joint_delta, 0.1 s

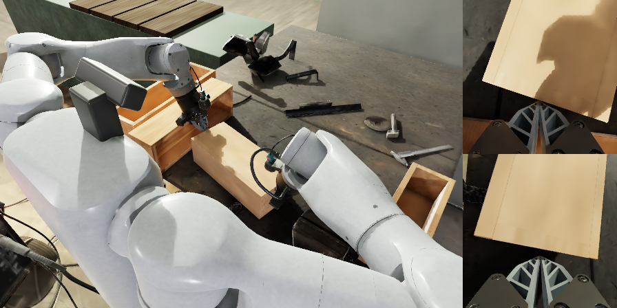R joints -6 -25 -6 -122 25 42 40, 380 -111 83, 30 33 -89, 94 4 33, 0. L joints 9 -22 -1 -104 -25 36 -57, 421 213 80, 19 -31 -93, -98 -16 -14, 0. Camera -103 -355 706, 55 48 -68, 66 -76 0

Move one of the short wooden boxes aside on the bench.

R498509501485508505499500 L495510503483505510491500
